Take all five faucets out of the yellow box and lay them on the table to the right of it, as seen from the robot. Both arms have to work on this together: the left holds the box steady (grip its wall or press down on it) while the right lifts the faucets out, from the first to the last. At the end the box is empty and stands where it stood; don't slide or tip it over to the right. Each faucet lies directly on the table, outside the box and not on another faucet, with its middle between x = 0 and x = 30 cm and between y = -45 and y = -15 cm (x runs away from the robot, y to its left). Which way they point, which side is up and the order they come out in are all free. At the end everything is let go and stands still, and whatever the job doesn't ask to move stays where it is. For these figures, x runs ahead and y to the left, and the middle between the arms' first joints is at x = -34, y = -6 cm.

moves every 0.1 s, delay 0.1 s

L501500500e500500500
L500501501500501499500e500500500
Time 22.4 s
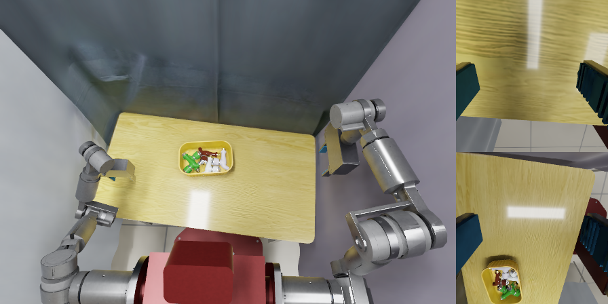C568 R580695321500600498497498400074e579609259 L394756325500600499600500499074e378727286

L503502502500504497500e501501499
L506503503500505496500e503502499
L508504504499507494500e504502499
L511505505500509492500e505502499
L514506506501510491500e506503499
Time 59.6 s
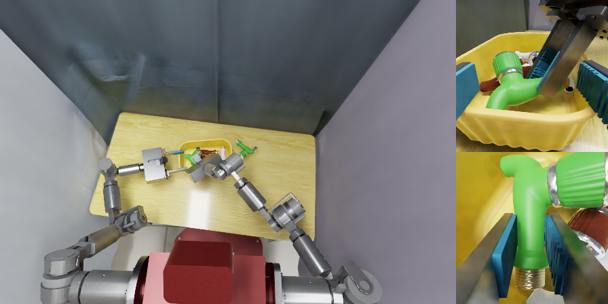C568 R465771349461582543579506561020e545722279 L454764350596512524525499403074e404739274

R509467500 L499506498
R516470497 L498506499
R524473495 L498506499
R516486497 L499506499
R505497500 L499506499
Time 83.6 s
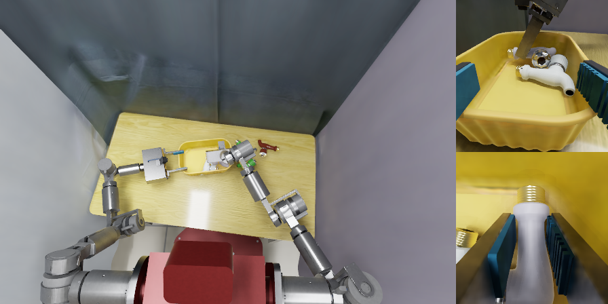C568 R493774363488589544599505516022e544717282 L454764350596513524525499403074e401741272

R500486496 L499505499
R500486497 L499505499
R500492498 L499505499
R500492498 L499505499
R500489497 L498505499
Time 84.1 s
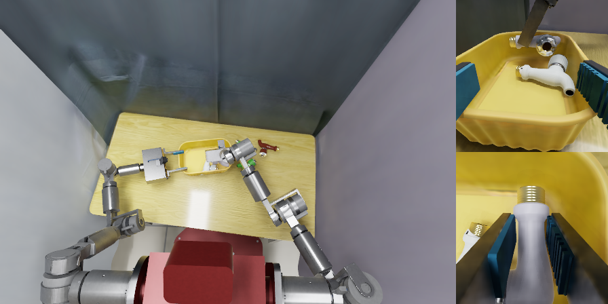C568 R493767362488589544599505517022e544716282 L454764350596513524525499403074e401741272

R500488497 L498505499
R500489498 L499505499
R500490498 L499505499
R500490498 L499505499e495503496
R500493498 L499505499e494503496
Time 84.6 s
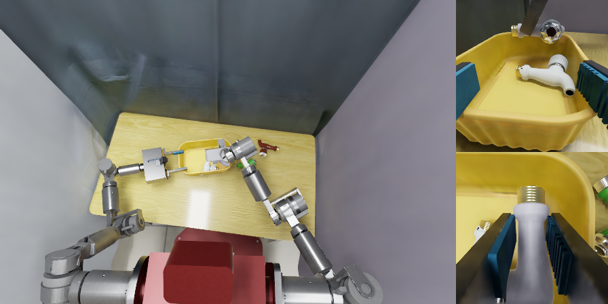C568 R493762361489589544599505516022e544716283 L454764350596513524525499403074e401741272

R502495499 L498505499
R504496499 L499505499
R505496499 L499505499
R504496499 L498505499
R504496499 L499505499
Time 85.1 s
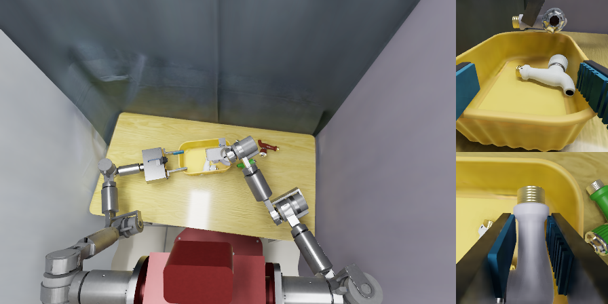C568 R495759360488589545599504517022e545716283 L454764350596513524525499403074e400741272

R503497499e507501504 L499505499
R503497499e507501504 L498505499
R503497500 L498505499
R502498500 L499505499
R502498500 L499505499
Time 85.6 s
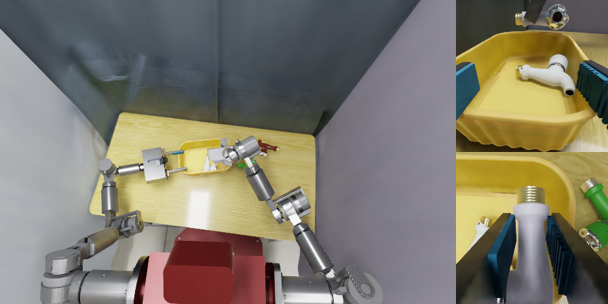C568 R496758359489589545599504517022e546716284 L454764350596513524525499403074e399741272

R502498500 L499505499
R502498499 L499505499
R502498499 L498505499
R502498500 L498505499
R502499500 L499505499
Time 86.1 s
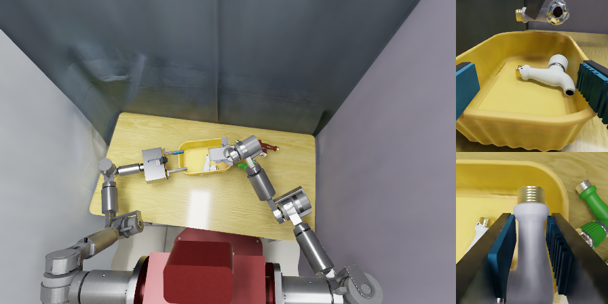C568 R497756359489589545599504516022e547716284 L454764350596513524525499403074e399741272

R501499500 L499505499
R501498500 L499505499
R502498500 L499505499
R502499499 L499505499e495502497
R501499499 L498505499e495502497
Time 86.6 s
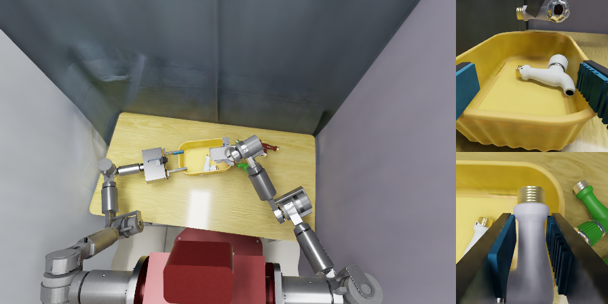C568 R498755359489589545599504516022e548716285 L454764350596513524525499403074e399741272

R501498500 L498505499
L499505499
L499505499
L499505499
L499505499
L499505499
L498505499
L498505499
L499505499
R500499500500499501490e501503498 L499505499
R500497499502496502490e500507494 L499505499
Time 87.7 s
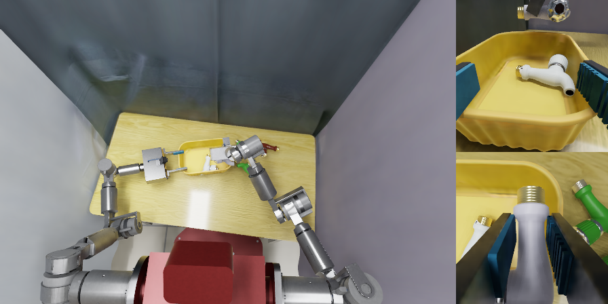C568 R498755359488589545598505517022e548717284 L454764350596513524525499403074e398742271

R501494500503494502490e497512489 L499505499
R508494501504494502490e495515484 L499505499
R520495503504496502490e495518480 L498505499
R533501504504498501490e494519477 L498505499
R549509503e494520474 L499505499
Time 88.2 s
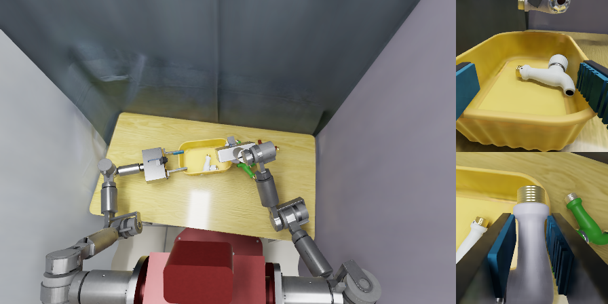C568 R506752360481584550596505527023e546724276 L454764350596513524525499403074e398742271

R563519498500503498490e495519473 L499505499
R572529491498506495490e496517474 L499505499
R574535483496507494490e496515475 L499505499
R568535477494507494490e496511479 L499505499
R554530477494505494490e498508484 L498505499
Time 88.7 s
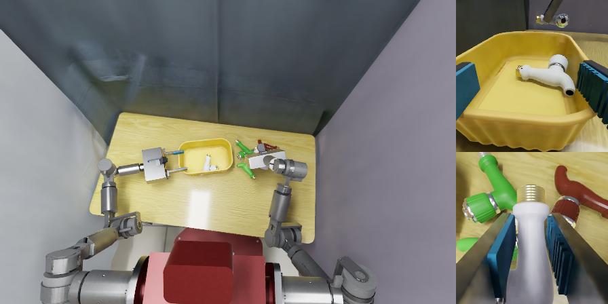C568 R542766354493588548598498519023e543732265 L454764350596513524525499403074e398742271

R533519484496503496490e499504491 L498505499
R513508493e499501497 L499505499
R503502498 L499505499
L499505499
L499505499
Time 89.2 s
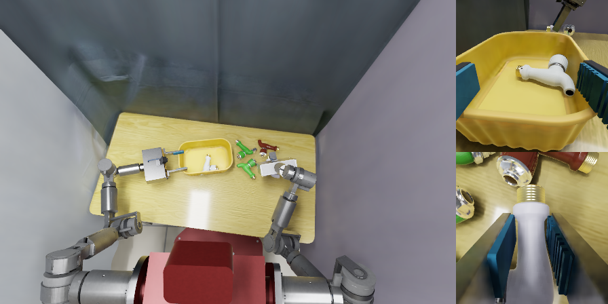C568 R549770349497590544599496517023e542734261 L454764350596513524525499403074e398742271

R502501499 L498505499
L498505499
L499505499
L499505499
L499505499
R500507500 L499505499
R500512500 L498505499
R500514500499501501490e515510498 L498505499
R500515500e520512500 L499505499
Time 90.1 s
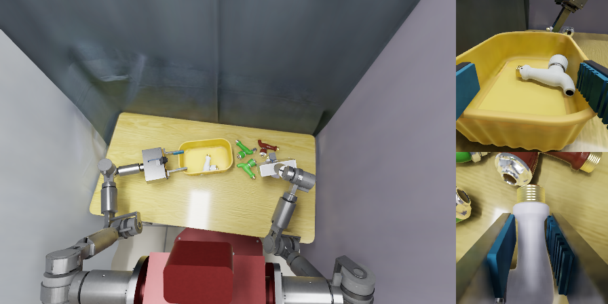C568 R549774350496589545599496516023e544735260 L454764350596513524525499403074e398742271

R501509500 L499505499
R501505500 L499505499
R500504500500500500481e514507501 L499505499
R500503500500500500521e514507501 L499505499
R502502500500500499521 L499505499
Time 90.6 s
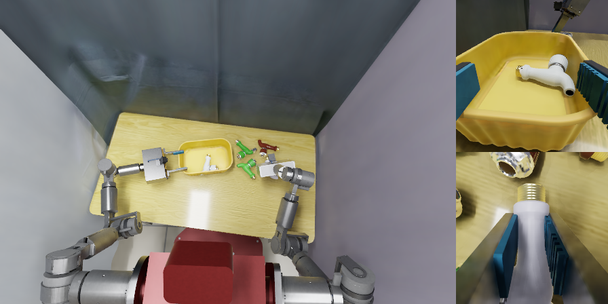C568 R550777350496589545599496516027e550738260 L454764350596513524525499403074e398742271

R500500500500500500512 L498505499
L498505499
L499505499
L499505499
R500476499 L499505499
R500452500 L499505499
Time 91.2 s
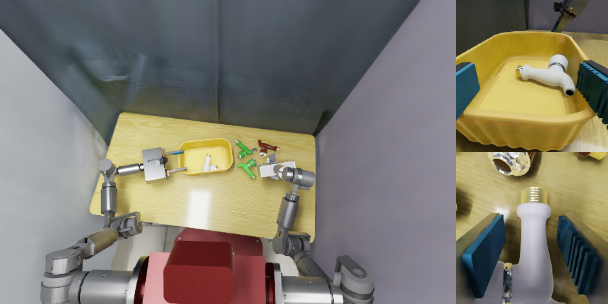C568 R550774349496590543599497516039e550738262 L454764350596513524525499403074e398742271

R483451503501505506500 L498505499
R466461503500510512500e496485519 L498505499
R476479502500506508500e503493513 L499505499
R496494501 L499505499
L499505499
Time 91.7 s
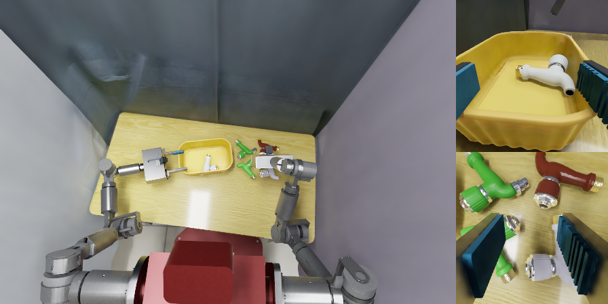C568 R541757351491589545599507508039e549732269 L454764350596513524525499403074e398742271

L499505499
L498505499
L498505499
L499505499
L499505499
R495499502500499501500e500499501 L499505499
R482495506501498502500e499497504 L499505499
R464490510503498503500e497494506 L498505499
R449485512504497504500e496492508 L498505499
R437484511504496505500e495489511 L499505499
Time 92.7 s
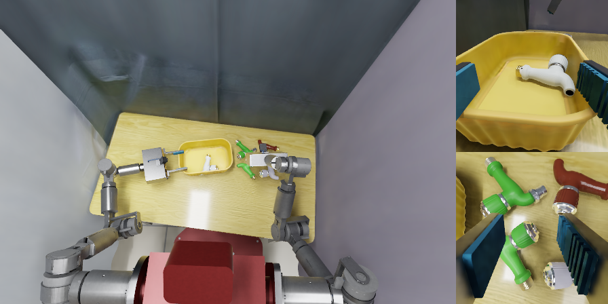C568 R531755354487587547599510510039e549731271 L454764350596513524525499403074e398742271

R431486508503497506500e495487512 L499505499
R429491502502498506500e494486513 L499505499
R432496498500499506500e494485513 L499505499
R439503495499501505500e494483514 L499505499
R450508494498504504500e495483513 L498505499
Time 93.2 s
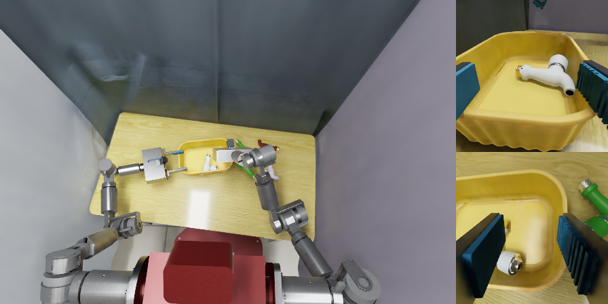C568 R492751356476584549597521512039e546723278 L454764350596513524525499403074e398742271

R461512495497506503500e495483512 L498505499
R473514498497508502500e496483511 L499505499
R483514500497509502500e497485510 L499505499
R490512503497508502500e497487508 L499505499
R495509504498507501500e497490505 L499505499
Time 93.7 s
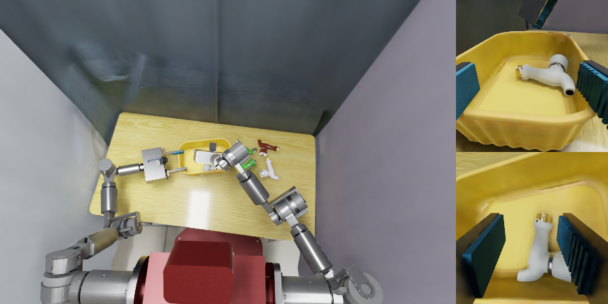C568 R479759355478586547596527496039e544716283 L454764350596513524525499403074e398742271

R497505503500504500500e498494503 L499505499
R499501501e500498501 L499505499
L498505499
L498505499
L499505499
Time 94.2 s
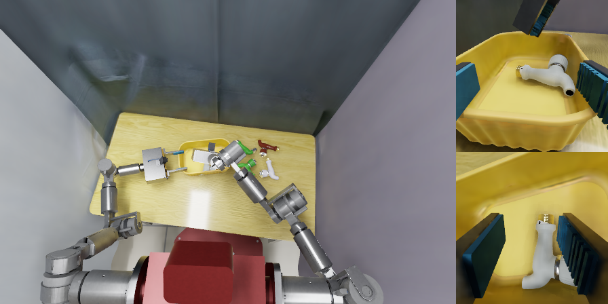C568 R478760356480586547596526493039e544714284 L454764350596513524525499403074e398742271

L499505499
L498505499
L499505499
L499505499
L499505499
R500506500500501500500 L498505499
R500512500 L498505499
R499514499500502501500 L499505499
R500515499 L499505499
R500515499 L499505499
R500509500500501500500 L499505499
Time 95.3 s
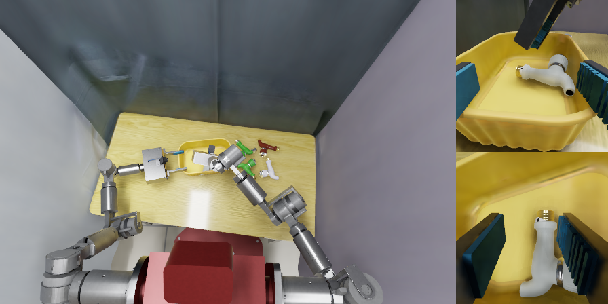C568 R478766356480585548596528491039e544716283 L454764350596513524525499403074e398742271

R500509500 L498505499
R500512500 L498505499
R500514500 L499505499
R500514500 L499505499
R500515500e497506493 L499505499
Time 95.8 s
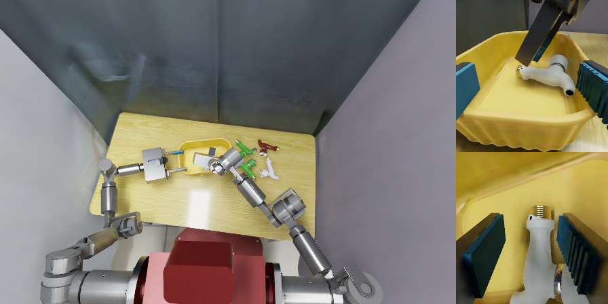C568 R478772356481585548595528489039e544718281 L454764350596513524525499403074e398742271

R500513499e497506493 L499505499
R499509499 L498505499
R499505500 L498505499
R500502500 L499505499
L499505499
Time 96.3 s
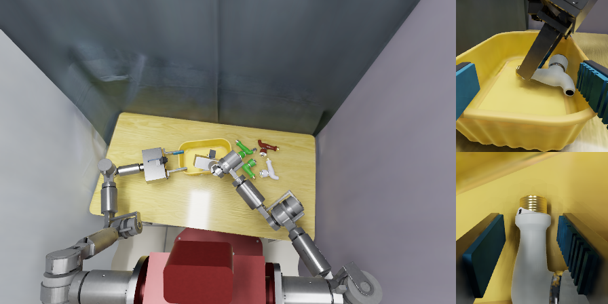C568 R478777356481586548596527489039e543720280 L454764350596513524525499403074e398742271

R500500500500500500461 L499505499
R500501500500500500461 L499505499
R500500500500500500478 L498505499
R499500500500500500478 L498505499
R500500500500500500478 L499505499
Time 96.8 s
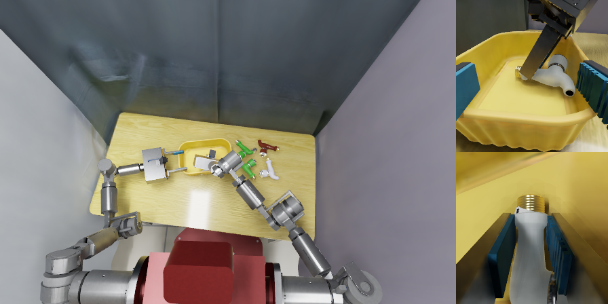C568 R478777356481585548596527489022e543720280 L454764350596513524525499403074e398742271

R501494500 L499505499
R503488500 L499505499
R506477500 L499505499
R508469500 L499505499
R509466501 L498505499
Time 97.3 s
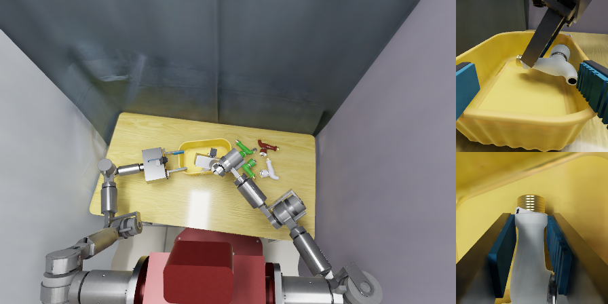C568 R480769355481586548596527489023e545719282 L454764350596513524525499403074e398742271

R509466501 L498505499
R516469498 L499505499
R523472494 L499505499
R516486496e507506499 L499505499
R505497499e499504497 L499505499
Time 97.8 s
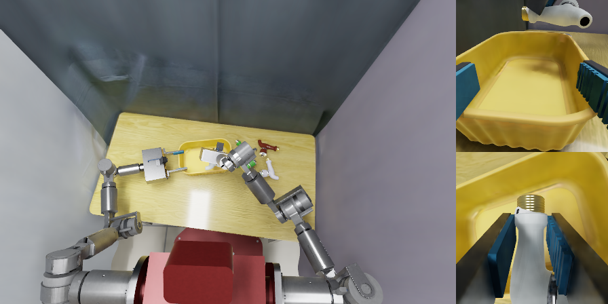C568 R488754354481585548596527489023e549717285 L454764350596513524525499403074e398742271

L499505499
L498505499
L498505499
L499505499
L499505499
L499505499
R500499502e500501499 L499505499
R501494506501501502490e499502498 L499505499
R503488511503503505490e499504496 L499505499
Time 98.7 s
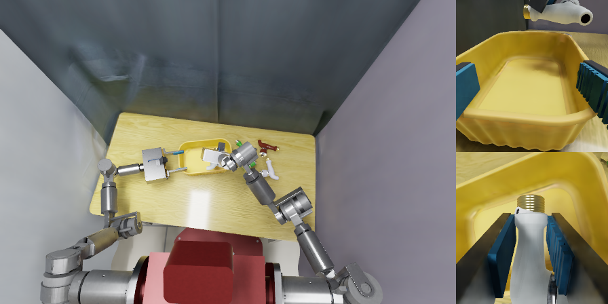C568 R489754354481585548595528489023e549719284 L454764350596513524525499403074e398742271

R508484517504506507490e498506494 L498505499
R516481523505508507490e497506493 L498505499
R525481527505510507490e496506492 L499505499
R536485529504513507490e496507490 L499505499
R549491530503515507490e497507490 L499505499
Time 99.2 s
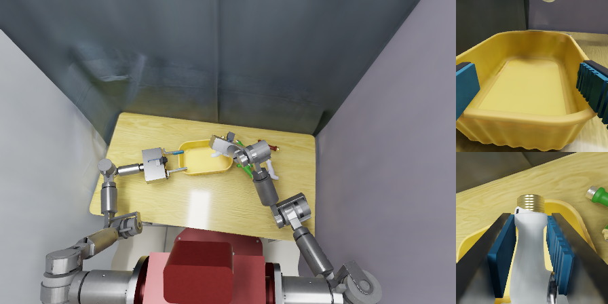C568 R500744367479578559588541477023e547721280 L454764350596513524525499403074e398742271

R561499528502517506490e497508489 L499505499
R572510523500519503490e497507489 L499505499
R579520515497520501490e498507490 L499505499
R583529506495520500490e499507490 L499505499
R582535496494519499490e499507490 L498505499
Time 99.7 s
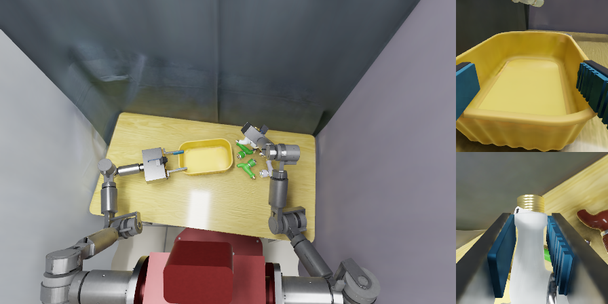C568 R534748377494577563575545452023e546725276 L454764350596513524525499403074e398742271

R576539487493517498490e499507490 L498505499
R567538481492515497490e500506492 L499505499
R555534479492512497490e500504494 L499505499
R540526482494509498490e500503496 L499505499
R523515489497505499490e500502497 L499505499
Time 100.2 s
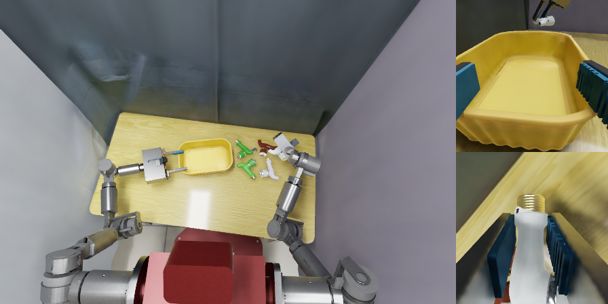C568 R571768367515585550559533426023e545728272 L454764350596513524525499403074e398742271

R508506496e500501499 L499505499
R502502499 L499505499
L498505499
L498505499
L499505499
L499505499
L499505499
L499505499
L499505499
R500506500 L499505499
R499512500 L499505499
